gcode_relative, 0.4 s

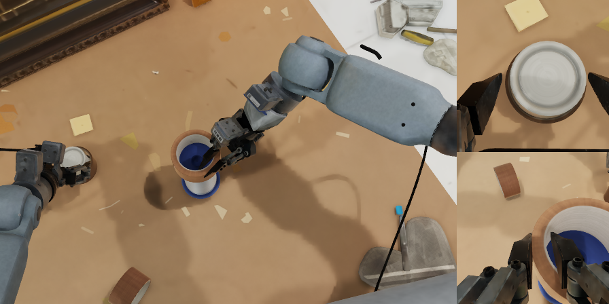R 398 45 205, -29 71 -64, 92 39 0, 19. L 534 334 63, 53 -21 -82, -37 -93 0, 80. Camera 112 67 1190, 30 -7 -95, -24 -97 0

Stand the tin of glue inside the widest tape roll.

T1 G91 G1 X0.5 Y-0.2 Z-0.1 A-0.2 B0.0 C0.0 S41.6
T2 G91 G1 X0.1 Y-0.2 Z0.7 A0.0 B-0.2 C-0.4 S20.8
